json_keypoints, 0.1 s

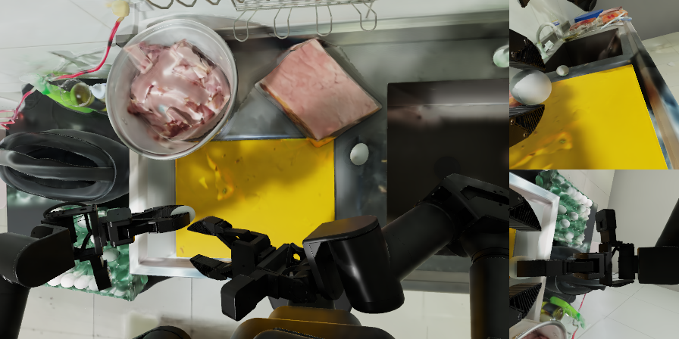R 149 229 449, 9 91 -40, 97 0 23, 61. L 190 291 361, 13 -85 -52, 19 53 -82, 41. Camera 299 7 1081, -1 16 -99, 1 -99 -16
{"right": {"points": [138.3, 119.0, 496.3, 109.7, 228.5, 439.6, 188.3, 228.8, 458.0]}, "left": {"points": [174.0, 392.8, 423.2, 195.9, 307.7, 335.9, 184.0, 274.9, 386.4]}}

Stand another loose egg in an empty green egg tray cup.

{"right": {"points": [138.5, 118.1, 494.6, 109.4, 227.3, 437.2, 188.9, 227.7, 455.8]}, "left": {"points": [174.0, 392.8, 423.1, 195.3, 306.1, 338.4, 184.5, 276.6, 383.9]}}
